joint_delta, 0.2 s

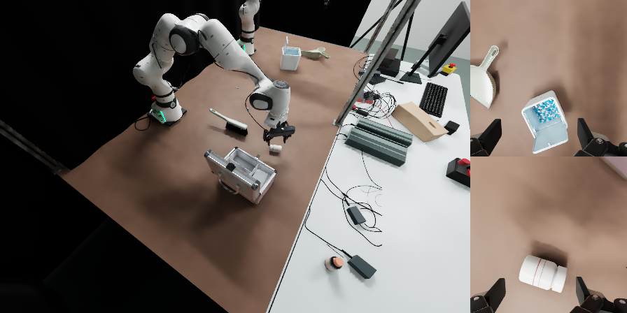R joints 9 40 -2 -96 -3 143 63, 715 -436 67, 15 -4 -99, -78 -62 -9, 86. L joints 5 6 -10 -84 3 91 -4, 589 499 461, 1 3 -100, -1 -100 -3, 90. Camera 860 -1142 870, -30 51 -81, 86 51 1

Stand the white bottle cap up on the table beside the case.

R496470503434470577443495
